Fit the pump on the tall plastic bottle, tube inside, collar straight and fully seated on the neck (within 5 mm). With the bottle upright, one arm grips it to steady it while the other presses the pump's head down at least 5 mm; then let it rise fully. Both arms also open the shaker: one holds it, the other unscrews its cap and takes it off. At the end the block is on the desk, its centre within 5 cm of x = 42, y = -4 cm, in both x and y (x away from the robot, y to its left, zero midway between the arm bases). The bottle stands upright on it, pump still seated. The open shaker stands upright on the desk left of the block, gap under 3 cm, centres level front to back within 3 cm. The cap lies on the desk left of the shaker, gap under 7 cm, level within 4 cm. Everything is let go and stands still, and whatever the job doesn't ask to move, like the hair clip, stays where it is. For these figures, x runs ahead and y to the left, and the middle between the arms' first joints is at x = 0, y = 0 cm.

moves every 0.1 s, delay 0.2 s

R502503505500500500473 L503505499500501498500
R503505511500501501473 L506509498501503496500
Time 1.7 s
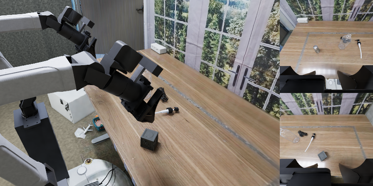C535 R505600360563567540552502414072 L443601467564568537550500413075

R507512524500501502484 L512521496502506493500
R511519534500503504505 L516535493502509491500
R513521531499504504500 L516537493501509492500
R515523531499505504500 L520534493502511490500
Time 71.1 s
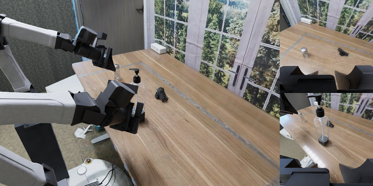C535 R489622372530559575593500463074 L466613463567555550569480430057

L492496525488490511500
L492497527487488511500
L491499528486487513500
L492499524488489511500
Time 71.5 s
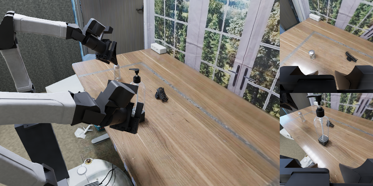C535 R489622372530559575593500463074 L466612475555565553579482441057

L489502526487487512500
L487505525486486513500
L490503518488489510500
L488507518489487511500
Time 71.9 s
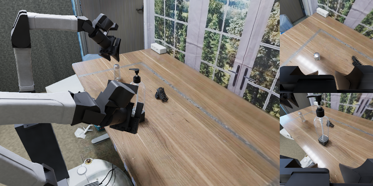C535 R489622372530559575593500463074 L468612485541574553587485453057

L484509514488487512500
L489506515490487511500
L486508514491487510500
L483508510492489510500
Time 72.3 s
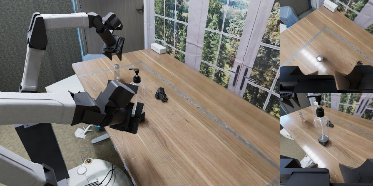C535 R489622372530559575593500463074 L469614493529582550592489463057

L484507507493490508500
L486505506494491507500
L487503506495492506500
L489500505496494505500
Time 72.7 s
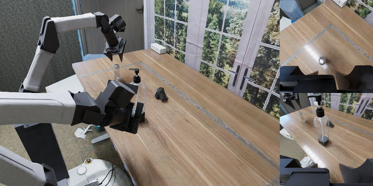C535 R489622372530559575593500463074 L469618497519586547596494472057

L489500505496494504500
L488501505496494504500
L489502506497494503500
L489501505497495503500
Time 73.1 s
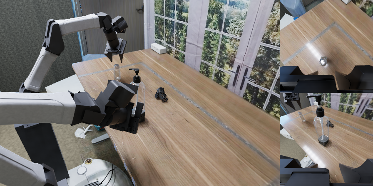C535 R489622372530559575593500463074 L469620498514588545597497476057

L490499503498496503500
L492497502499497502500
L492495502499497501500
L492495502
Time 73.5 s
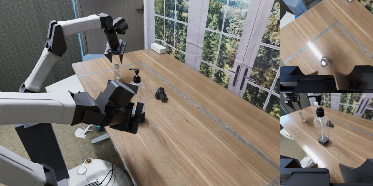C535 R489622372530559575593500463074 L468621499511589544598498478057

L492495501
L492495501
L492495501
L492495501
L492495501
L493495502
L495495502
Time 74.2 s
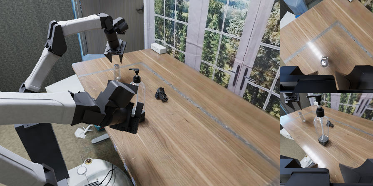C535 R489622372530559575593500463074 L467622499511589544598499479057

L498496502
L499498500
L500497500
L500498500
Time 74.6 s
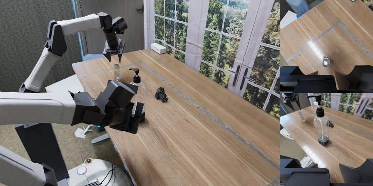C535 R489622372530559575593500463074 L466621499509590543598499481057

L500497500
L500497500
L500497500
L501497500
L501497500
L501497501
L501498501
L501498501
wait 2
L501503503
L501508505500500501500
L501515508
L502521511499500501500
L503524512
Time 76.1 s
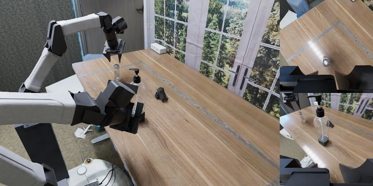C535 R489622372530559575593500463074 L466621499509590543598499481057

L504523510
L505522508
L506520507
L507519507
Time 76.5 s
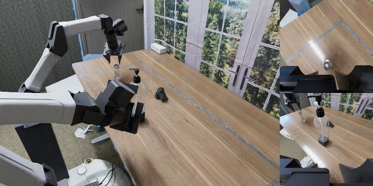C535 R489622372530559575593500463074 L465625502507590543599500483057

L506519507
L505519506
L505519506499503501500
L505519506499503501500
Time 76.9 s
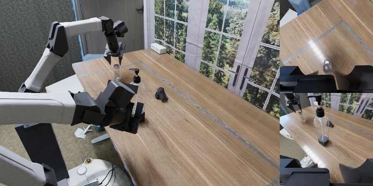C535 R489622372530559575593500463074 L466627503507590543599500484057

L505516505500503500500
L505510504500503499500
L506505504501503498500
L505505503501503499500
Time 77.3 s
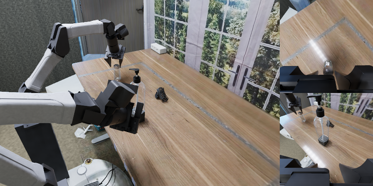C535 R489622372530559575593500463074 L465631504506591542599501484057

L504505503501503499500
L504505502500503499500
L504505502500503499500
L504505502500503499500
L504505502500503499500
L504505502500503499500
L503505502500503499500
L503505501
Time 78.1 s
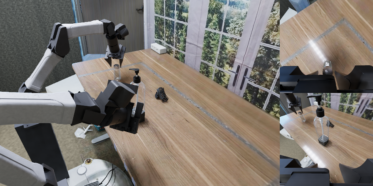C535 R489622372530559575593500463074 L466631505506590542599501483057

L502504499
L502503498
L502503498
L502503498
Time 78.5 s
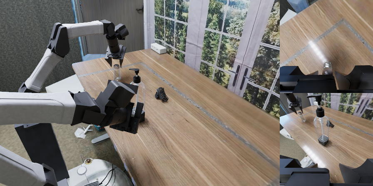C535 R489622372530559575593500463074 L466631505507590543598501482057

L501502497
L501502497
L501503497
L501503497
L501502497
L501502497
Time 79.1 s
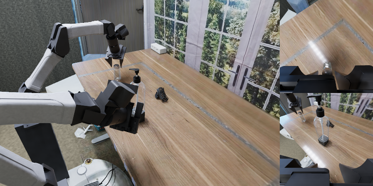C535 R489622372530559575593500463074 L466632506507590543598501482057

L501502497
L501502497
L501501497
L501501497
L501501497
L501501497499501500460
L501501497499501500460
L501501497499501500468
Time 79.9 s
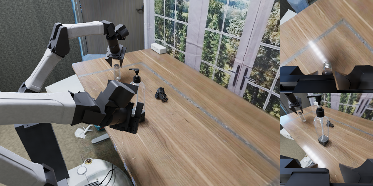C535 R489622372530559575593500463074 L466632506507590543598501482051

L501501497499501500482
L501501497499501500482
L501501497499501500482
R496502504501501499490 L501498497
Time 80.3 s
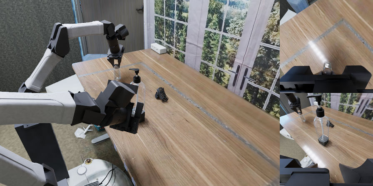C535 R489622372530559575593500463074 L466632506507590543598501482031

R492503509502502498490 L501495497
R483507519505504497500 L501489497499503500490
R475514526507506496500 L501483496499506500490
R475520524507508498500 L501479496500507500490
R479519524508512498500 L500476494500510499490
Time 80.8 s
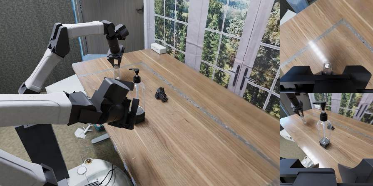C535 R486621376531555578593498464065 L466632505508590543598501480031

R484514526510514496500 L499476492500512500490
R482512529511515495500 L499474490500515500490
R492508518509513496500 L499474492501511499490
R494508518510515496500 L500469490502513498490
